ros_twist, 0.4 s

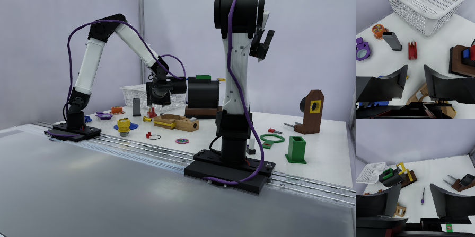R 390 -216 294, 97 13 -22, 7 -96 -26, 86. L 338 174 75, 69 65 -33, 69 -73 0, 49. Camera -598 -497 284, 83 50 -23, 51 -86 0

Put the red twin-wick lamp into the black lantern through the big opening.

right_twist: {linear: {x: 0.000, y: 0.000, z: 0.000}, angular: {x: 0.00, y: 0.00, z: 0.00}}
right_gripper: {position: 0.086}
left_twist: {linear: {x: 0.018, y: 0.015, z: -0.021}, angular: {x: -0.01, y: 0.00, z: -0.01}}
left_gripper: {position: 0.048}
